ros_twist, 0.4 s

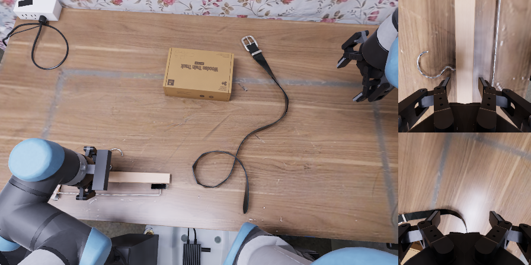R 466 -354 209, 0 0 -100, -96 -27 0, 85. L 255 285 27, 4 0 -100, -100 1 -4, 47. Camera 153 -4 748, 31 1 -95, 2 -100 0

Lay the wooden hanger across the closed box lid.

right_twist: {linear: {x: 0.000, y: 0.000, z: 0.000}, angular: {x: 0.00, y: 0.00, z: 0.00}}
right_gripper: {position: 0.085}
left_twist: {linear: {x: 0.001, y: 0.002, z: -0.001}, angular: {x: 0.00, y: 0.00, z: -0.01}}
left_gripper: {position: 0.000}
